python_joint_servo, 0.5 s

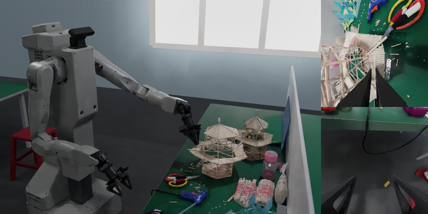R joints 5 -7 1 97 -1 -41 0, 604 -267 -41, 78 -5 -62, 3 -99 11, 89. L joints 53 22 -48 -63 -24 20 50, 846 82 145, 57 -32 -76, -81 -9 -57, 9. Torso joints -380. Base. Camera 1471 -1400 941, -47 81 -34, 87 50 0
right.servo_j([0.081, -0.131, 0.016, 1.689, -0.009, -0.712, 0.006])
right.gripper.move(0.089)
left.servo_j([0.924, 0.381, -0.845, -1.093, -0.421, 0.347, 0.874])
left.gripper.move(0.009)
torso.move(-0.380)
base.move(0.000, 0.000, 0.000)

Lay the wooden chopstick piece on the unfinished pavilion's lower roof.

left.servo_j([0.918, 0.412, -0.840, -1.187, -0.420, 0.396, 0.914])
left.gripper.move(0.064)
